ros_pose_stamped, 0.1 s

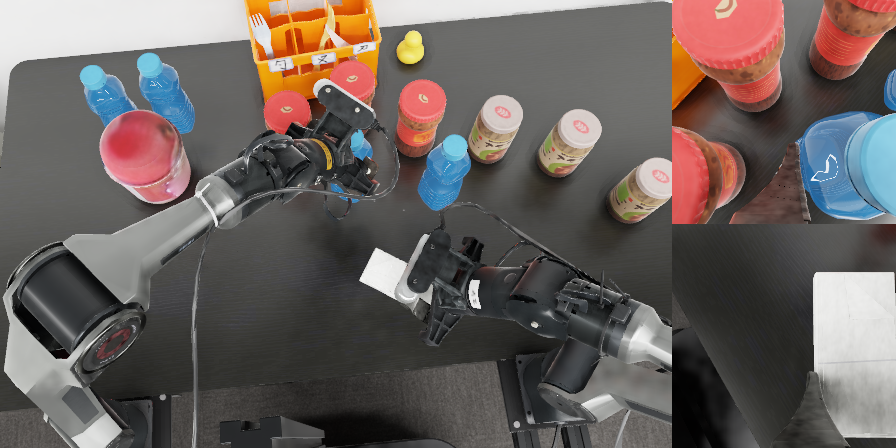R 131 -124 109, 29 44 -85, 84 -55 0, 49. L 333 -57 116, 40 -43 -81, -73 -69 1, 66. Camera -46 -5 895, 34 -2 -94, -11 -99 -1
right_pose: {position: {x: 0.1314, y: -0.1238, z: 0.1092}, orientation: {x: -0.847, y: -0.456, z: -0.240, w: 0.130}}
right_gripper: {position: 0.0493}
left_pose: {position: {x: 0.3329, y: -0.0565, z: 0.1160}, orientation: {x: 0.875, y: -0.375, z: 0.279, w: 0.124}}
left_gripper: {position: 0.0660}

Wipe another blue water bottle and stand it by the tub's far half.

right_gripper: {position: 0.0337}
left_pose: {position: {x: 0.3341, y: -0.0553, z: 0.1192}, orientation: {x: 0.874, y: -0.375, z: 0.284, w: 0.124}}
left_gripper: {position: 0.0381}
